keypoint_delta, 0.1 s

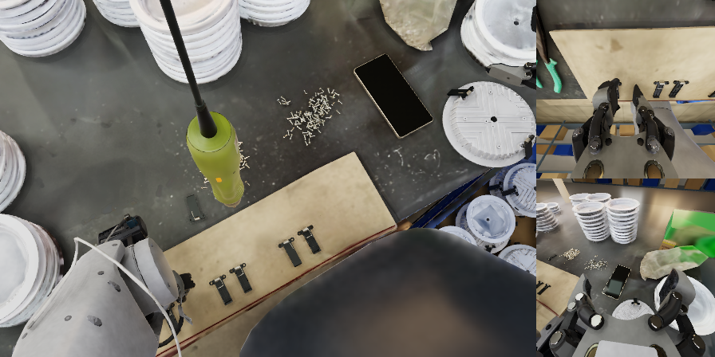R 347 552 375, -75 23 62, 63 -1 77, 121. L -156 739 18, 0 100 0, 89 0 46, 21. Camera 791, 0 96 28, 100 0 0

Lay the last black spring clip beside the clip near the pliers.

L504500531497500497504500503
